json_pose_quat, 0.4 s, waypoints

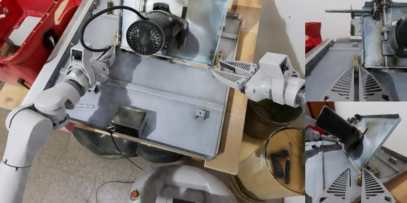R 658 -54 203, 51 75 -42, 83 -56 0, 32. L 711 320 181, 89 -11 -43, -12 -99 -1, 10. Camera 230 29 827, 42 15 -90, 17 -98 -9
{"right": {"position": [0.658, -0.054, 0.203], "rotation": [0.252, -0.745, -0.396, -0.474], "gripper": 0.032}, "left": {"position": [0.711, 0.320, 0.181], "rotation": [0.030, 0.845, -0.053, 0.531], "gripper": 0.010}}

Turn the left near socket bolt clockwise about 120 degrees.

{"right": {"gripper": 0.034}, "left": {"rotation": [0.045, 0.843, -0.075, 0.530], "gripper": 0.006}}
